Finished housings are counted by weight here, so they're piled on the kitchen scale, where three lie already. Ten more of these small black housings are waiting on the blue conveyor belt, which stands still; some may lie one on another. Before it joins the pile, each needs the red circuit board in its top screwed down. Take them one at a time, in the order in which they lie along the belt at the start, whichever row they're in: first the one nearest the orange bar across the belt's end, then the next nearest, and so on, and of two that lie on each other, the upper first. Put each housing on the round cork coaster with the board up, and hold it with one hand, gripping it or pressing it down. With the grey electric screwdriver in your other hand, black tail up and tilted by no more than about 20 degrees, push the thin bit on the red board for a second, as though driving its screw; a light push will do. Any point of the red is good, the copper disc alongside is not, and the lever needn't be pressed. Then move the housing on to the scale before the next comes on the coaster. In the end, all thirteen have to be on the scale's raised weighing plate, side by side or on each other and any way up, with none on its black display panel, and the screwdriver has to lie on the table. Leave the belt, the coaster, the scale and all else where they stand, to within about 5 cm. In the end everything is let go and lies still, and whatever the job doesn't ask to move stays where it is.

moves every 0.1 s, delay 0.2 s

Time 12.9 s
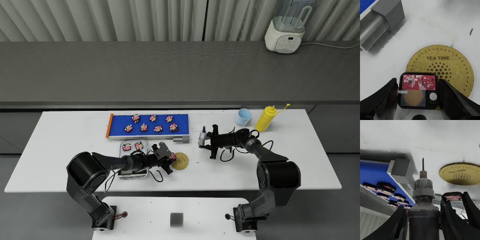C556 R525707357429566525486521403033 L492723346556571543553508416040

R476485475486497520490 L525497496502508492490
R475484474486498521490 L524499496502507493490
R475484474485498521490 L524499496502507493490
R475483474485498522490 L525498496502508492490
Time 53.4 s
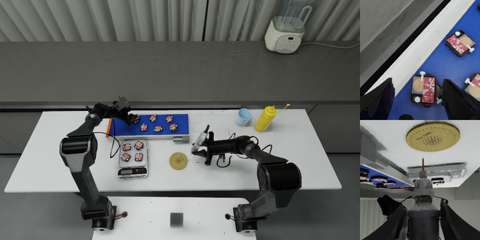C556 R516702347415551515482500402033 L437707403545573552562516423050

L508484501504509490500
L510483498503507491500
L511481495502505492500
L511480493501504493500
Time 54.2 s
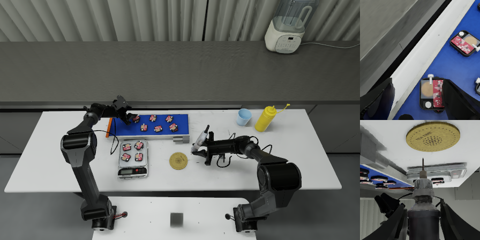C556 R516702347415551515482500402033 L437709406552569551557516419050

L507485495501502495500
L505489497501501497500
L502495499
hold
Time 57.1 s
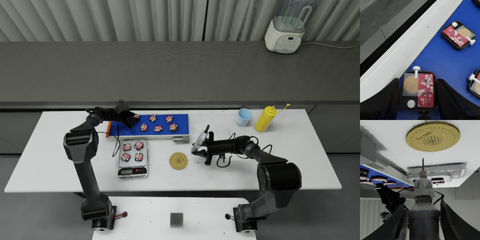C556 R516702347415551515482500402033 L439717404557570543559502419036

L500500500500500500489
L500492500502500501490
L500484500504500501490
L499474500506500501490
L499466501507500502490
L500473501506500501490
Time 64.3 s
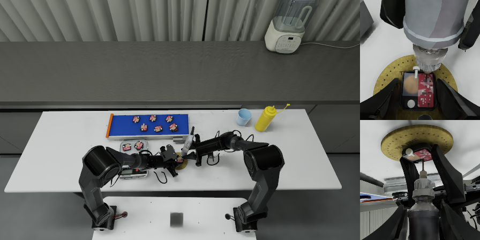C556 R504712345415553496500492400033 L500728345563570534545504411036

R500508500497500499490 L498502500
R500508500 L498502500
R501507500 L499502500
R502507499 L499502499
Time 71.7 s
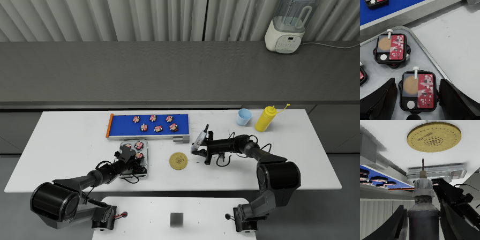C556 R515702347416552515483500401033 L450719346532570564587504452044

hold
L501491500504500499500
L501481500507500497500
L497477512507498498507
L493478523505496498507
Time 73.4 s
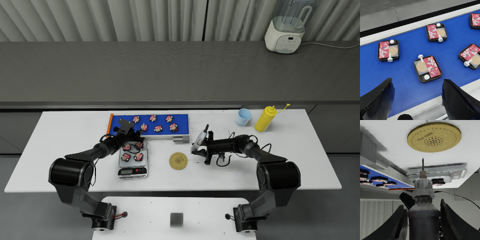C556 R516703347416552515483500401033 L445709382523562575594506466050

L490489527503495499500
L491489523503495500500
L491488521503495499500
L491487521504496499500
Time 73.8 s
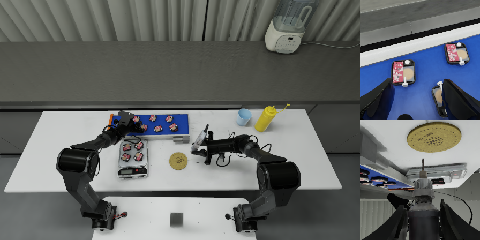C556 R516703347416552515483500401033 L443710392520562576595506470050

L491486519504496499500
L492486513504496499500
L493486511503496499500
L494486510504497499500
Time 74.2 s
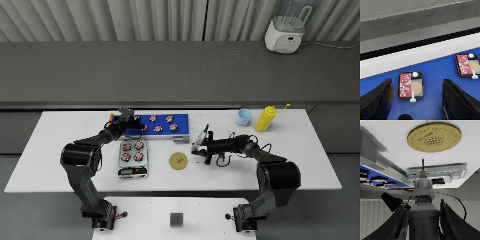C556 R516703347416552515483500401033 L441710398518561577596506473050

L494486511504497499500
L494486510504497499500
L493485511504496500500
L494484510504497500500
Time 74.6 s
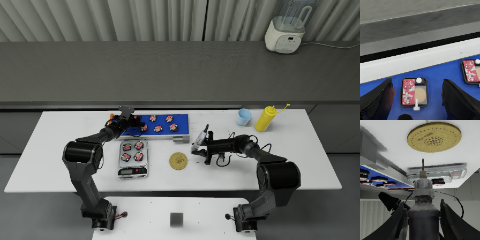C556 R516703347416552515483500401033 L441711401517562577597505475050

L494484507504497500500
L496483504504499500500
L497483502505499500500
L497482502505499499500
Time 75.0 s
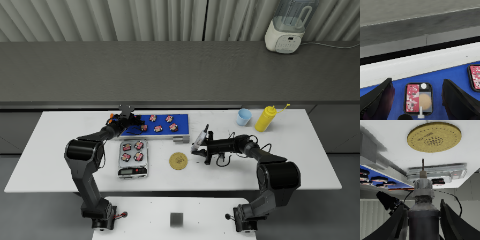C556 R516703347416552515483500401033 L440712403515562577597505477050

L497482502504499500500
L498483502504499499500
L498484501504500499500
L499485501504500500500
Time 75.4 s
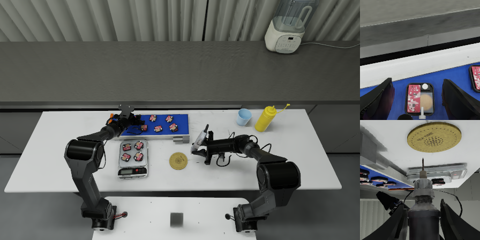C556 R516703347416552515483500401033 L440711403514561578597505478050

L500489501
L501495501
hold
hold
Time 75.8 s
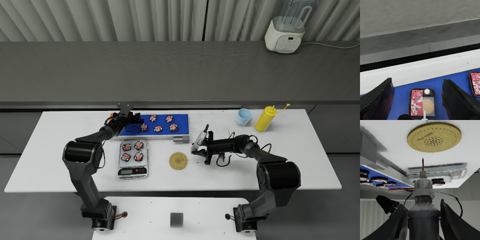C556 R516703347416552515483500401033 L439708403514559579597506478050

hold
L502509500498500500500
L502519499496500500500
L502526499494500500500
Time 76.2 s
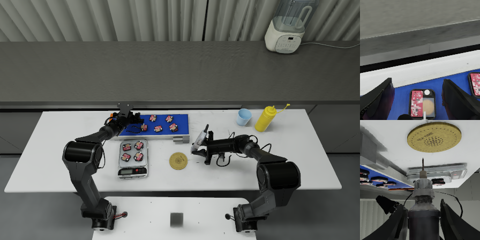C556 R516703347416552515483500401033 L439707404514559580597506478050

L502532499493499500500
L503531499493499500500
L503528500494500500500
L502523500495500500500
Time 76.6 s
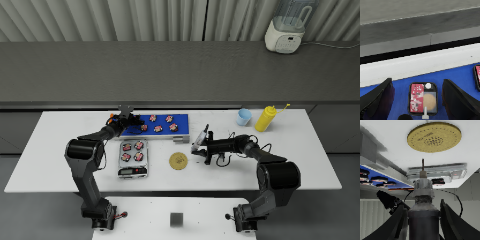C556 R516703347416552515483500401033 L439715403513563577598505480050

L502519500496501501500
L502513500
L503508501
L503505501499501500474
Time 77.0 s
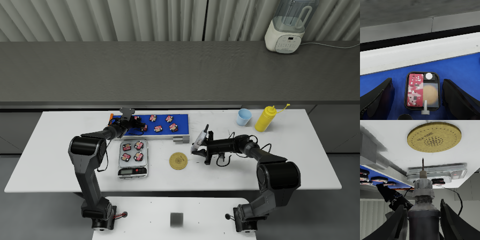C556 R516703347416552515483500401033 L439720403513566574598504480050

L503505501499501500474
L502505500499501500485
L502505500499501500489
L502505500499500500489
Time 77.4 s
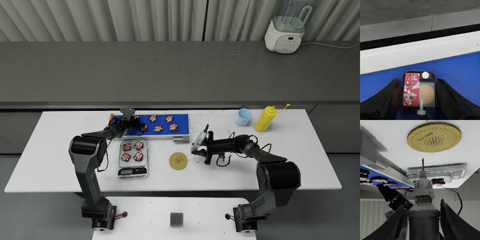C556 R516703347416552515483500401033 L439720403513566574598504479036

L502504500499500500489
L501496500501500500490
L501488499502500500490
L501479499504500500490
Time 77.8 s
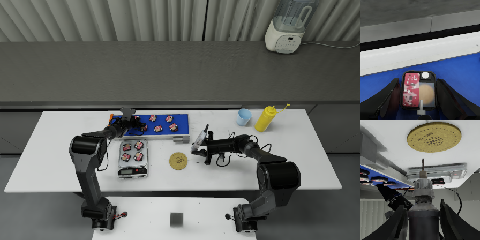C556 R516703347416552515483500401033 L439720403513566574598504479036

L501470499506500500490
L499473499505500500490
L498483498503500500490
L498492497
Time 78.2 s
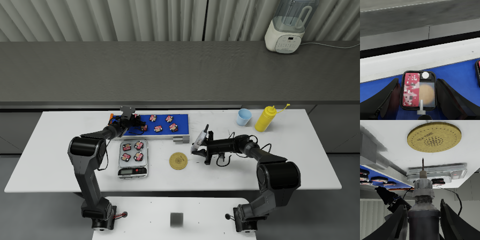C556 R516703347416552515483500401033 L440714404514562577598505479036

L498494497
L498494497
L498494497
L498496498
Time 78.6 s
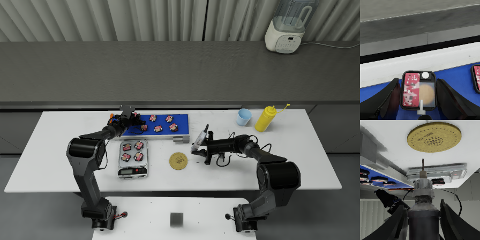C556 R516703347416552515483500401033 L440713404514562577597505478036

L498498498
hold
hold
hold
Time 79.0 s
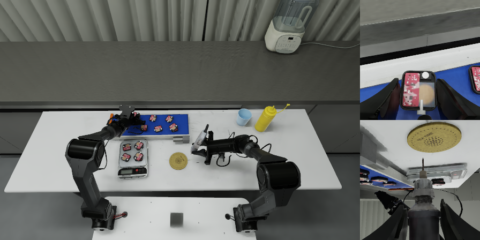C556 R516703347416552515483500401033 L440712403514561578597505478036

hold
L508499492500502500490
L518497484500506500490
L527497477500510500490
L533496474501512500490
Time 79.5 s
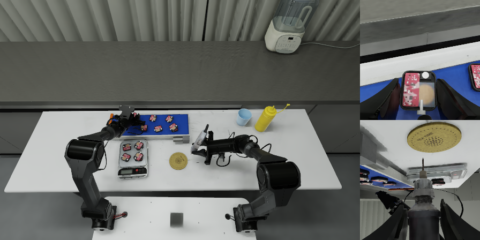C556 R516703347416552515483500401033 L441712401515562577597505477036

L537497473501514500490
L537498473501514500490
L537499473501514499490
L537500472500514499490
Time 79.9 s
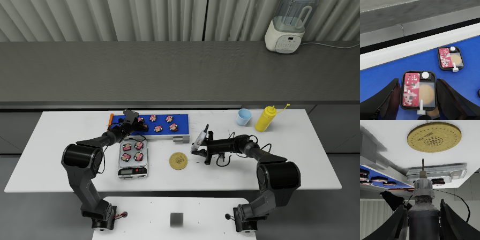C556 R516703347416552515483500401033 L450711392524563574593506465036

L537501472500514499490
L537503471500514499490
L536505471500514499490
L535507471500514500490
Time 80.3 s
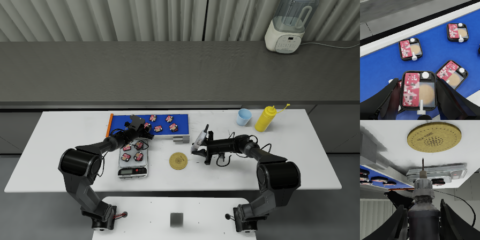C556 R516703347416552515483500401033 L461710382535562570587506451036

L535509471500514500490
L535511471500514500490
L535513472499514500490
L534513472499513499490
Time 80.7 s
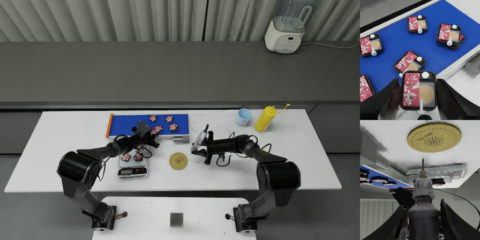C556 R516703347416552515483500401033 L471712372545563564579506439036

L534515472499513499490
L533516472499513499490
R496502501499499500490 L533518472499513500490
R491505502499497500490 L533521471498513500490
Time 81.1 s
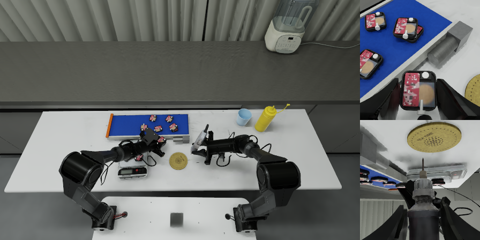C556 R516703347416552515483500401033 L481714363554562557569507428036

R484508504498495500490 L532523471498513500490
R481511505497494500490 L530522473498512500490
R484510505497495500490 L522518480498508500490
R487508504497496500490 L519516483498507500490
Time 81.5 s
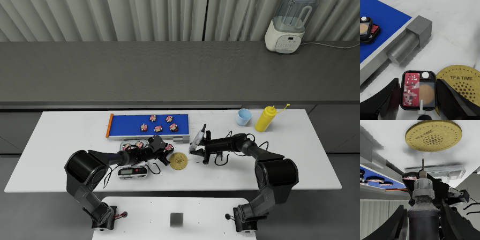C556 R511704348415552510488499401033 L490719354561563548558507418036

R489507503498497500490 L516516485498507500490
R491506503498497500490 L515516486498507500490
R492505502498498500490 L514515487498506500490
R494504502 L511513490499505500490
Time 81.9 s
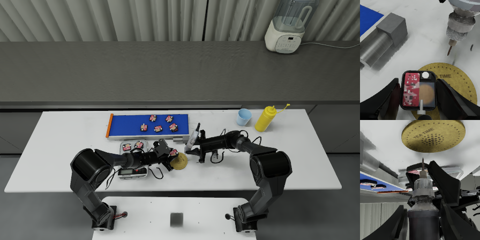C556 R507706349415552505493498400033 L495721350564563543552506415036

R496503501498499500490 L510512491499504500490
R496503501 L509512492498503500490
R496503501499499500490 L508513493497503500490
R496503501 L508513493497503501490
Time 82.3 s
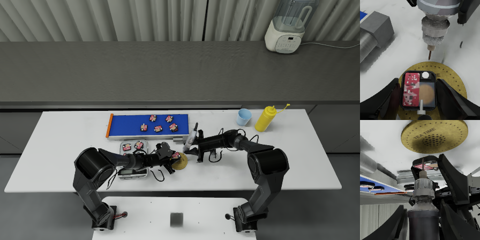C556 R506707349415552503494497400033 L497723347566564540548506412036

R496502501499498500490 L509513493497502500490
R497502501 L508510495
R498501500 L507509497
L505506499
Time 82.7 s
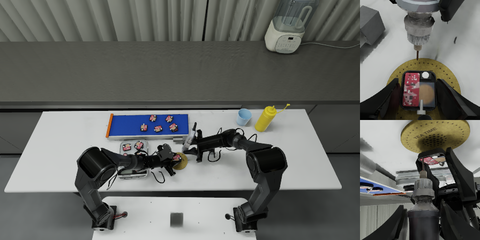C556 R505708350415552502495497400033 L498725345566565538546505411036

L505506500
L505505500
L505505500
L504504500
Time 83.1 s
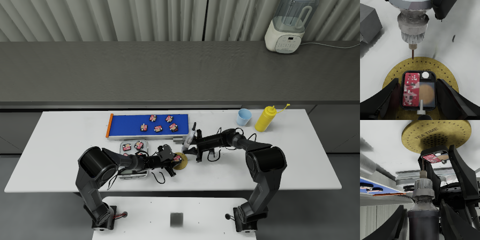C556 R505708350415552502496497400033 L499726345566565537546505411036

L503502500
hold
hold
hold
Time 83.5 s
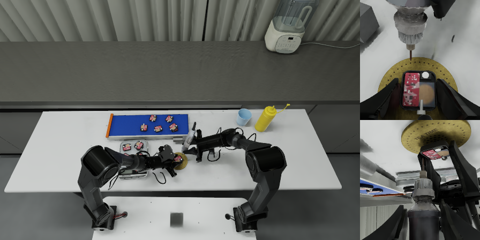C556 R505708350415553502496496400033 L500727345566565537546504411036

hold
R496502497499499500490 L500503500
R492504495499497500490 L500505500499501501490
R490508495498496500490 L500507499
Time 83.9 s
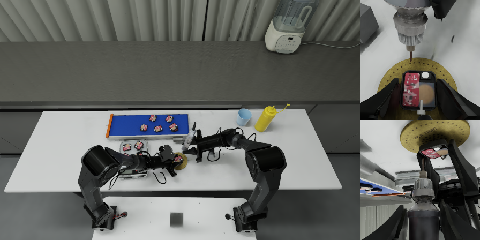C556 R504708350415552501496496400033 L500727345566565537546504411036

R491510496497497499490 L499507499499500502490
R495508498 L499505499
R497507500498499500490 L499503499
R499507501498500499490 L499503500
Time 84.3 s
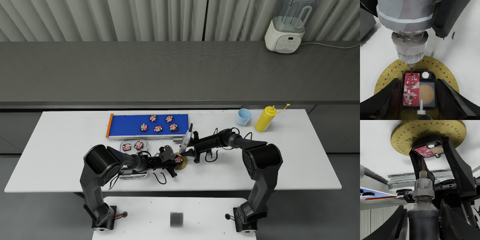C556 R501711347415553496500492400033 L500729345566566536545504411036

R500507502 L498503500
R500507501498500499490 L499503500
R500508502 L498503499
R500508502498500499490 L498502499
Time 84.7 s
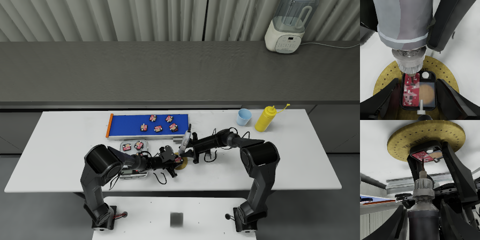C556 R501713348415553494501490401033 L500729345566566536545504411036

R501508501 L498503499
R502507500 L498503499
R502507500 L499502499
R502507500 L499502499
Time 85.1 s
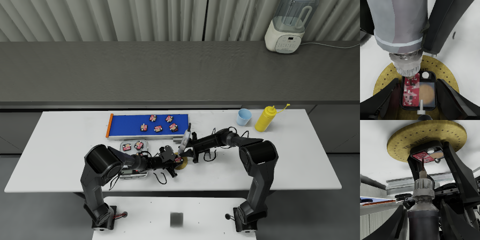C556 R500713348415552493501489401033 L500729345566566536546504411036

R502507500 L499502499
R502507500 L499502499
R502507500 L499502499
R502507500 L499502499
R502506500 L499502499
R502506500 L499502499
R502506500 L499502499
R502505500 L499502499
R502505500
R502505500
R502505500
R501505500
R501505499
R502505500
R502505500
R502505500
R502505500
R502505500
R501505499
R502490497505500500490
R503476495509501502490
R511466496509503501490 L499494500500500499490
R516456497507505502490 L499487500501500498490
R523456500505509504490 L494476501504499496490
R529463500504511504490 L489464503506497495490
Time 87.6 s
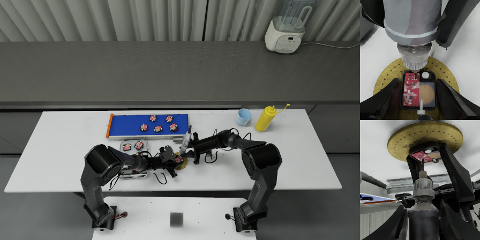C556 R503709347416555498499495400033 L500729345566566536545504411036

R528476499503511505490 L480461508506493494490
R524484499503509504490 L473464513505490494490
R516489499503507504490 L466470514503487495490
R510489500503505505490 L464473514502485496490
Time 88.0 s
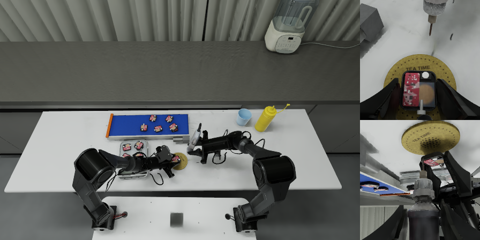C556 R513705347417555509487498401033 L494722344565564541548507413036

R505488502503504505490 L464474514502485496490
R501486503503502505490 L464475514502484496490
R499485503503502504490 L463475514502484496490
R499484503503501504490 L462476514502484496490
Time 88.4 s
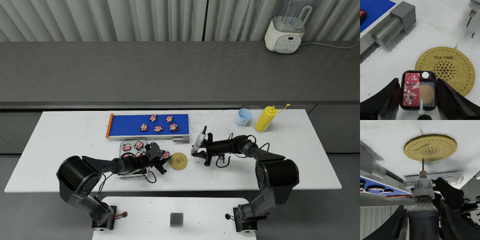C556 R516706346417555512484498401033 L482717347558564550561507421036

R499484503502501504490 L461477514501483496490
R498485502502501504490 L462479513501484497490
R498487502501501504490 L461482512501484497490
R497490501501501504490 L461485512502485498490
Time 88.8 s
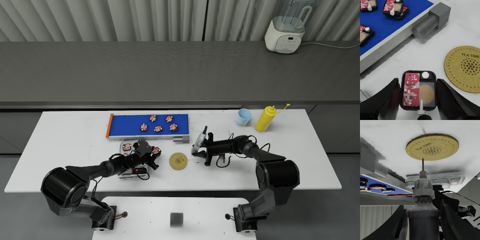C556 R516705347417554514483500401033 L470712351549563560573507432036

R498493501 L460487512502485498490
R499497500 L460489512502485498490
L459491511501485498490
L459494511501485498490
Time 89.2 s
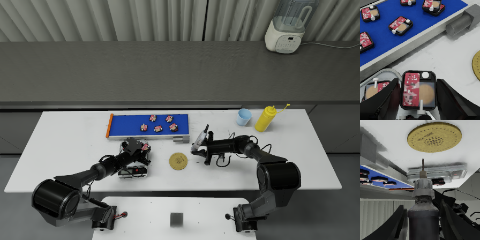C556 R515702347415551515482500402033 L457710354539563567583507445036

L459497511501485498490
L460500511502485498490
L474498509502489498490
L481503509503490498490
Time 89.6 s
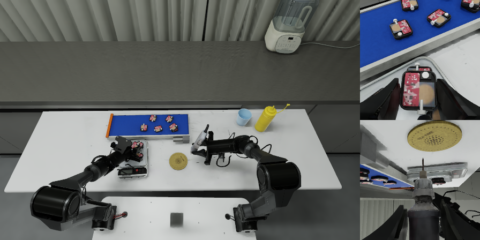C556 R515702347415551515482500402033 L443710356527564572591507459036

L483508509502490497490
L483511508502490497490
L484507509502491497490
L486503509501493498490
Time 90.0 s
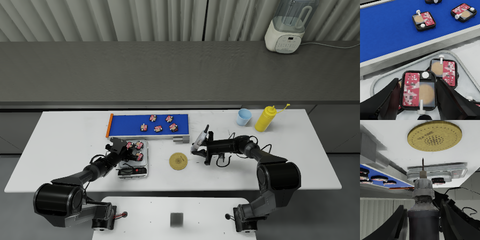C556 R515702347415551515482500402033 L438714357521564574594507468036

L488501509501494498490
L490500508501496498490
L494497508502497498490
L497494508503498498490
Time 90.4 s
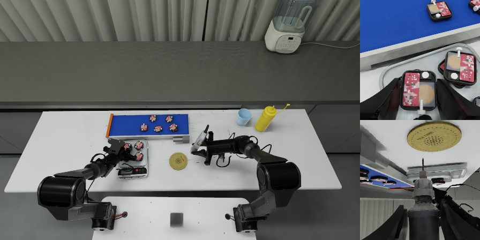C556 R515702347415551515482500402033 L434717357516566573596506473036

L499493508504499498490
L499493508504499498490
L499492509504498498490
L499493508504498498490
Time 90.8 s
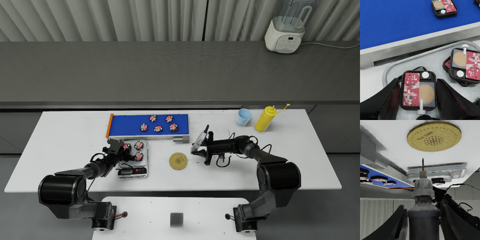C556 R515702347415551515482500402033 L434718357516566573596506473036

L499494507503499498490
L499495506
L500499504500500499490
L501504502
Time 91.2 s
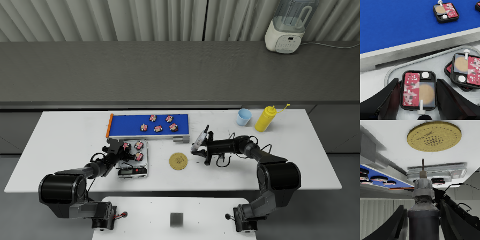C556 R515702347415551515482500402033 L433717359516564575597505475036

L500506500498500500490
L500505500
L500504500498500500490
L500503500499500500514
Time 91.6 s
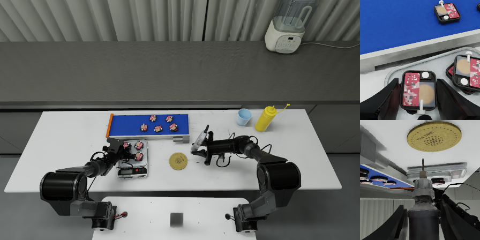C556 R515702347415551515482500402033 L433718359516565574597504475036

L500501500499500500508
hold
hold
hold
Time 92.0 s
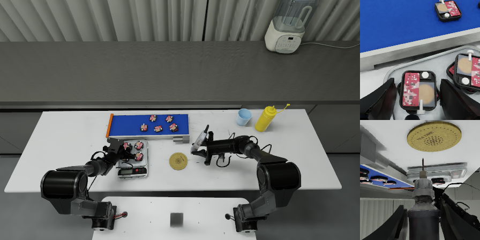C556 R515702347415551515482500402033 L433718359516566574597504475044

hold
hold
hold
hold
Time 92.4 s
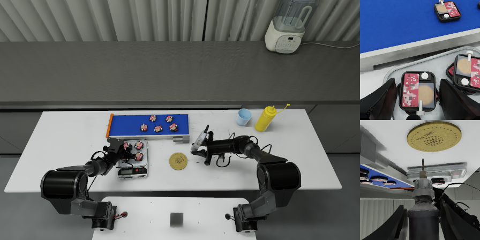C556 R515702347415551515482500402033 L434718359517566573597504475044

hold
hold
hold
L500491500503500500500
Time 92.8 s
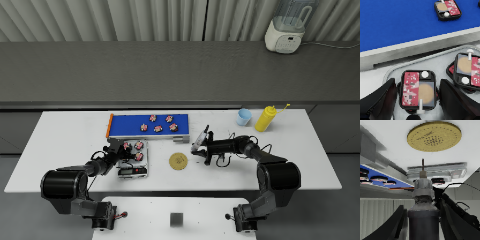C556 R515702347415551515482500402033 L433719359516566573597504475044

L500481500507500500500
L506477509506498500507
L511478517503496500507
L516485525500494499500
L518488530500493498500
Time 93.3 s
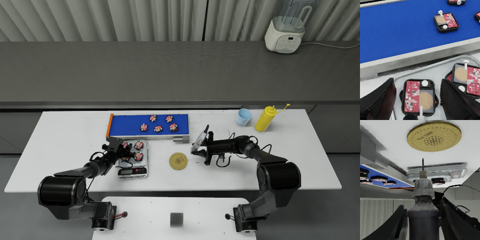C556 R515702347415551515482500402033 L435713362515563576597505477050

L520494532500493498500
L520498532499493499500
L521499532499493499500
L520498531499493499500
